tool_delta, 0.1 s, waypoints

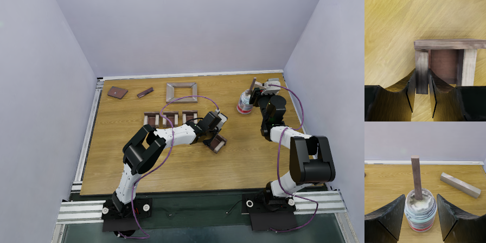R 329 763 644, -6 2 100, 100 -1 6, 46. L 112 936 486, 41 80 45, 72 2 -69, 17. Camera 970, -2 85 53, 100 2 0

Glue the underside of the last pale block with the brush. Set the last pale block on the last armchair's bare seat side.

R500500500500500500501 L509500500500502500483
